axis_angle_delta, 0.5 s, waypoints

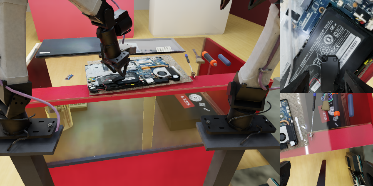R 277 -357 302, 47 -1 -88, -2 -100 0, 90. L 285 44 53, 22 -19 -96, -67 -74 -1, 42. Camera -414 3 417, 83 -5 -55, -5 -100 2

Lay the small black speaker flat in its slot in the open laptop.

left position: -0.1 0.0 -1.7; rotation: 0.67 0.60 -0.45 1.4; gripper: 4.3
